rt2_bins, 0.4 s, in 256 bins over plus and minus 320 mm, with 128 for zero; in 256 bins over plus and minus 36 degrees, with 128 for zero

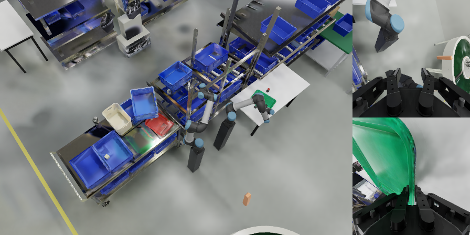R -115 -943 427, 64 -31 -71, -16 84 -52, 11. L 205 -41 1100, -59 -8 -81, -78 31 54, 47. Camera -705 1328 3835, 34 -30 -89, -65 -76 1

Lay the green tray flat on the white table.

0 126 129 131 127 128 128 162 128 128 128 128 128 128 115
